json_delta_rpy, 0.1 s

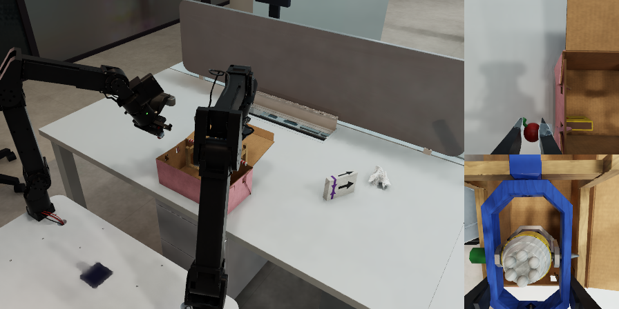R 349 -90 172, -1 30 -95, 100 0 -1, 60. L 346 154 146, 50 -1 -87, -1 -100 0, 15. Camera -411 -663 833, 67 48 -57, 58 -81 0

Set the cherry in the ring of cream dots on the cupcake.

{"right": {"position": {"x": 0.9, "y": 5.7, "z": 0.3}, "grip": 0.55}, "left": {"grip": 0.10}}
